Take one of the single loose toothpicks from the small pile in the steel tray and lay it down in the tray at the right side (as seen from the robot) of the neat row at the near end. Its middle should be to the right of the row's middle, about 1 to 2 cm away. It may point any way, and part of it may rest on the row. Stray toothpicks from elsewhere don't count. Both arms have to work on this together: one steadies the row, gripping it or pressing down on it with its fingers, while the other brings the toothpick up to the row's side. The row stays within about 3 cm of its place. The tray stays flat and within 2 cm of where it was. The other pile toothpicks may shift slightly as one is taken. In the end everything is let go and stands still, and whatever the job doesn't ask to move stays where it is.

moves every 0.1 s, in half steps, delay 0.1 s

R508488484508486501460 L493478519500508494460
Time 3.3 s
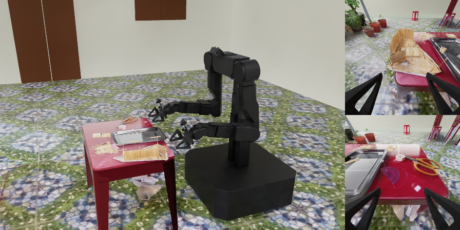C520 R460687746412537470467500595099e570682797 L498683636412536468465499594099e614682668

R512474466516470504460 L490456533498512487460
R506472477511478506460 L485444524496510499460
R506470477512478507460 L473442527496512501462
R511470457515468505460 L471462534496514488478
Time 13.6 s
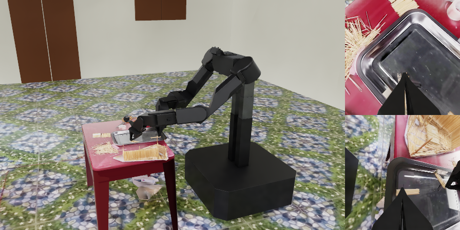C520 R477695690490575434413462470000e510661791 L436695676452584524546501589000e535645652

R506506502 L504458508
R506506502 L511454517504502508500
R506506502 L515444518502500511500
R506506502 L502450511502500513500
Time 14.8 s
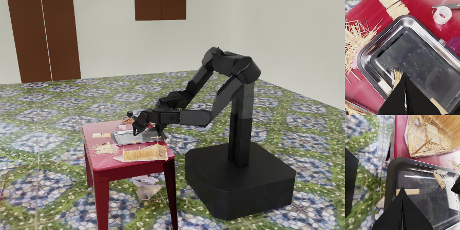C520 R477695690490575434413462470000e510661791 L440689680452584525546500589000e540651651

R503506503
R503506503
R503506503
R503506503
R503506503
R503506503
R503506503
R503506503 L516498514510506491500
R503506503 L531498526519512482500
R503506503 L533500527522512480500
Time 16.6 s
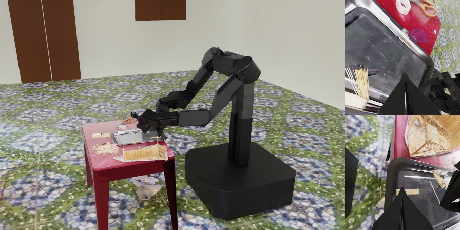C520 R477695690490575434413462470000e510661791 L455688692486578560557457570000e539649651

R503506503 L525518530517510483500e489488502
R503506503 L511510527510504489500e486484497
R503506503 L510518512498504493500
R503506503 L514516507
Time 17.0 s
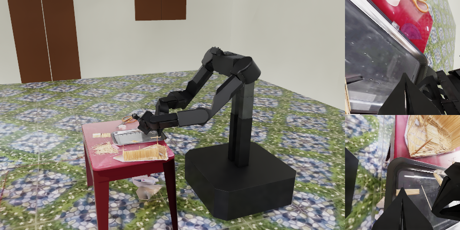C520 R477695690490575434413462470000e510661791 L459689696495574567558447562000e537648651

R503506503 L517520506504502495500
R503506503 L518518509504502495500e503498491
R503506503 L521522507503502492500e503496486
R503506503 L524528498496504492500
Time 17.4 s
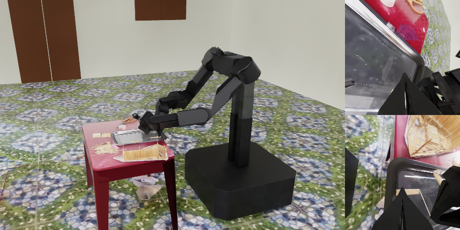C520 R477695690490575434413462470000e510661791 L460690698497572570558444560000e537647650

R503506503 L512514502
R503506503 L509512505
R503506503 L509512505e501498496
R503506503 L509512505e501498496
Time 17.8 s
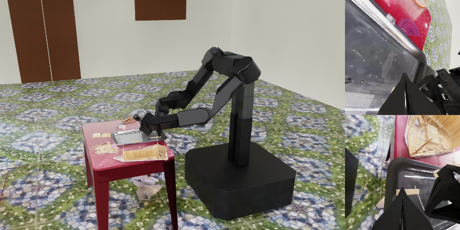C520 R477695690490575434413462470000e510661791 L462691698498572570557443560000e537647649

R503506503 L508514496
R503506503 L503508497
R503506503
R503506503
R503506503
R503506503 L507504505
R503506503 L511508506
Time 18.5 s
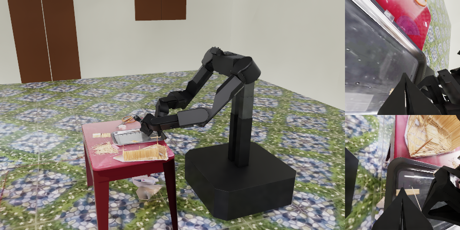C520 R477695690490575434413462470000e510661791 L463692698499572570557443559000e538647649

R503506503 L515510505
R503506503 L509510503
R503506503 L504510501e497486486
R503506503 L500510500e492480487
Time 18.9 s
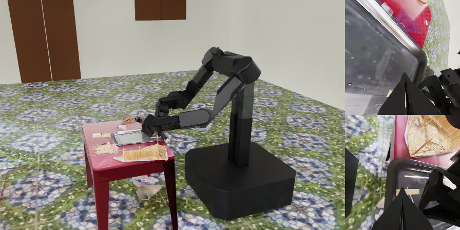C520 R477695690490575434413462470000e510661791 L464694700499571571556442559000e539648648

R503506503 L504514489494502500500
R503506503 L499506491
R503506503 L500506494
R503506503 L500506494
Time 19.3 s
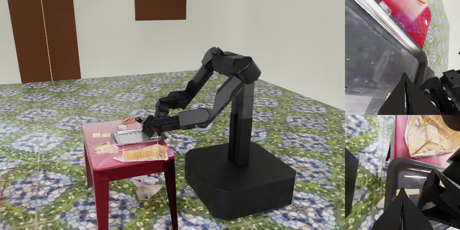C520 R477695690490575434413462470000e510661791 L465695700499571571557442559000e538646647

R503506503 L502506494
R503506503 L499504496
R503506503
R503506503
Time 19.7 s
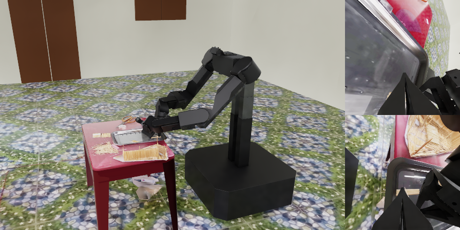C520 R477695690490575434413462470000e510661791 L465695700499571570556442559000e538646647

R503506503
R503506503
R503506503
R503506503 L500500500500500500514
R503506503 L500500500500500500510
R503506503 L500500500500500500507
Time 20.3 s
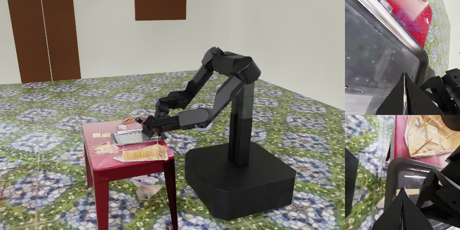C520 R477695690490575434413462470000e510661791 L465695699499571570557443559006e538646647

R503506503 L502504501
R503506503 L502504501
R503506503 L502504501
R503506503 L502504501
R503506503
R503506503 L496494501499500502500
R503506503 L490484498
R503506503 L480470497500502506500
R503506503 L471452498498504512500
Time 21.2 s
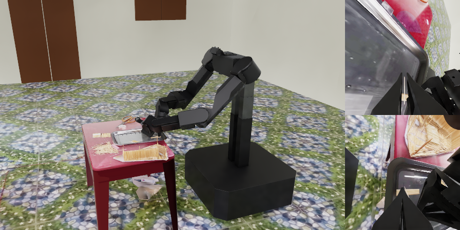C520 R477695690490575434413462470000e510661791 L464694699498572570557443560010e538645646

R504494499500500500500 L469446491495494519516
R505484498497498503500 L475450487493484525516e526500458
R505466491492498505500 L488448481494482530509e542510447
R503452491489498507500 L501456479488486528500
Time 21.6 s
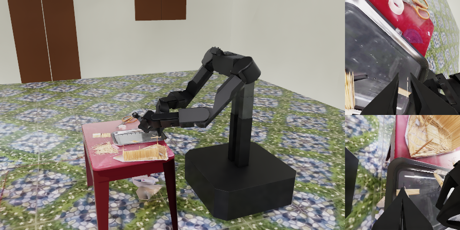C520 R478695689490575435413462469000e510661791 L457687694483574565556453569025e539644642

R489442507491498507520 L508454490492488527525
R473432527494500506520 L508448495494486530525
R464444536495502507540 L508454495496490524514
R461456533497502509532 L509460499500496517500
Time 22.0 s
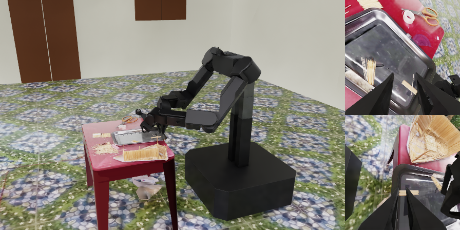C520 R480690691492573432413462468023e511661793 L457683688464576554552468580049e548647635

R471460521497502508519 L502468501500496513500
R476460515495502507505 L504474501500498511500
R476462515495502507500 L504478499501498509500
R474466518496502505500 L505480498501496509500
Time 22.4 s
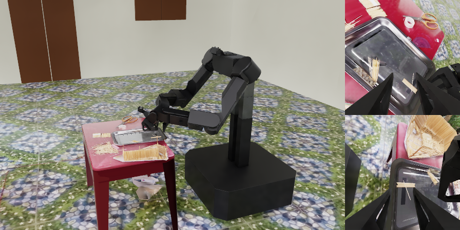C520 R478688694492573432413461469048e510660796 L458680687457575551551473582050e551649633

R475464516495502507500 L505478498500496511500
R476464515497502508500 L506478502501498509500
R480466510497500508500 L503480503502500507500
R480468503495500507500 L501482504
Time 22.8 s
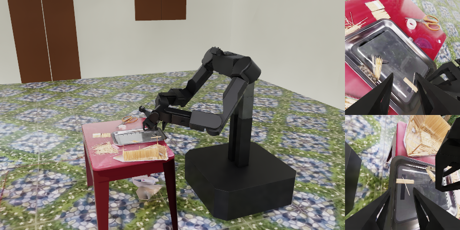C520 R478687697492573432413461469048e510659798 L458679685453574549549476584050e553650632

R479470505495502507500 L501484503
R479472505498502506500 L501486503
R479472505498502506500 L501486503
R480470503495502507500 L501490503
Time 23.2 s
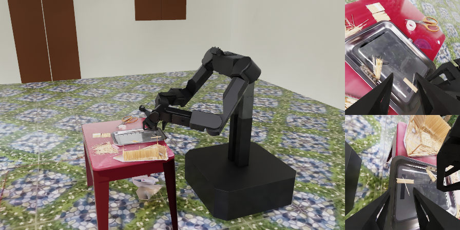C520 R477686697492573432414461469048e510659798 L458678686452573549549476584050e553650632

R484476503496502505500 L501494503
R495490502
R498496499
R498496499
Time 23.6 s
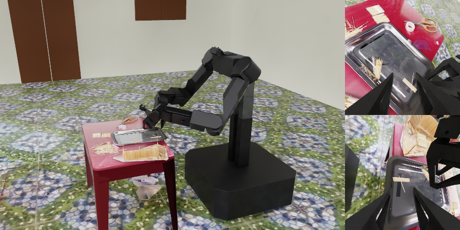C520 R475683697490572431414458470048e509658799 L458677686452572549549476584050e554650631

R498496499
hold
hold
hold
hold
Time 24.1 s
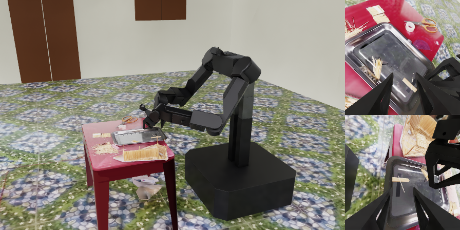C520 R475683697490572431414458470048e509658799 L458677686452572549549476584050e554650631

hold
hold
hold
hold
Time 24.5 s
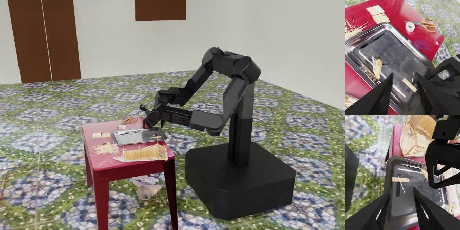C520 R475683697490571431414458470048e509658799 L458677686452572549549476584050e554650631

hold
hold
hold
hold
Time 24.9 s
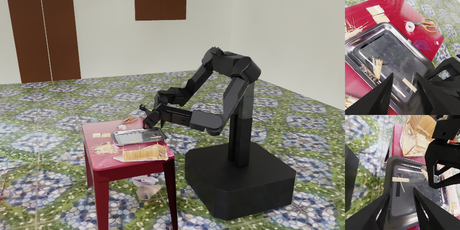C520 R475683697490571431414458470048e509658799 L458677686452572549549476584050e554650631

done
